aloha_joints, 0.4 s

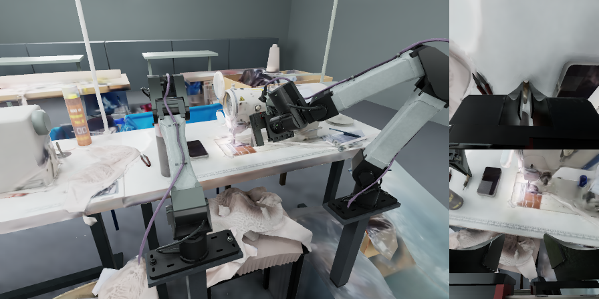R joints 48 68 34 -2 34 21, 275 -69 125, 86 12 -49, 15 -99 2, 86. L joints -3 145 128 -55 -2 -6, 528 221 18, 31 1 -95, 5 -100 1, 11. Camera -394 322 480, 83 -31 -46, -35 -94 0
[-0.056, 2.527, 2.234, -0.965, -0.028, -0.099, 0.13, 0.842, 1.187, 0.599, -0.040, 0.601, 0.371, 0.99]

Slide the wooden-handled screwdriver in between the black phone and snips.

[-0.067, 2.542, 2.253, -0.941, -0.033, -0.100, 0.00, 0.842, 1.187, 0.599, -0.040, 0.601, 0.371, 1.00]
